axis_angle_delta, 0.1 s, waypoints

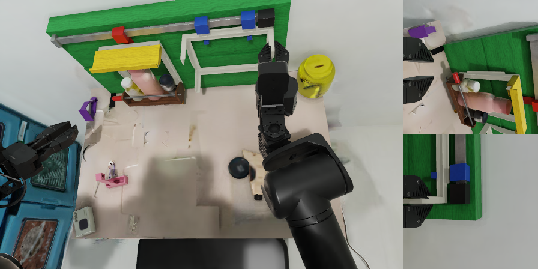R 544 -238 264, 96 0 -27, -1 -100 0, 8. L 402 322 180, 75 -36 -56, -43 -90 1, 23. Camera 150 -205 829, 32 21 -93, 3 -98 -21

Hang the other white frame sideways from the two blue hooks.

right position: 0.0 -0.1 -0.6; rotation: -0.41 0.76 -0.51 0.3; gripper: 0.0
left position: 0.0 0.0 0.0; rotation: 0.87 0.16 0.48 0.2; gripper: 2.4
